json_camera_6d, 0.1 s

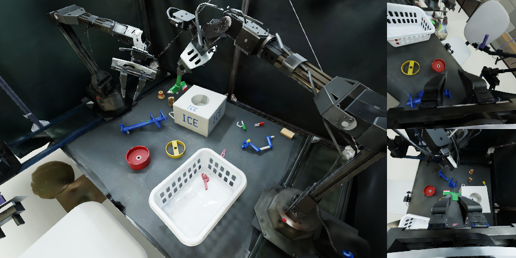R -39 -184 592, -59 22 78, 53 -62 58, 11. L -225 -116 655, -14 98 -14, -88 -18 -44, 28. Camera 654, 0 -68 -73
{"right": {"position": [-0.039, -0.184, 0.592], "rotation": [-0.613, -0.750, -0.248, 0.527, -0.622, 0.579], "gripper": 0.011}, "left": {"position": [-0.225, -0.116, 0.655], "rotation": [0.459, -0.059, -0.886, -0.878, -0.182, -0.443], "gripper": 0.028}}

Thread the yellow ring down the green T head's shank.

{"right": {"position": [-0.027, -0.195, 0.630], "rotation": [-0.632, -0.750, -0.197, 0.551, -0.613, 0.567], "gripper": 0.000}, "left": {"position": [-0.221, -0.099, 0.683], "rotation": [0.420, -0.003, -0.907, -0.905, -0.075, -0.419], "gripper": 0.029}}
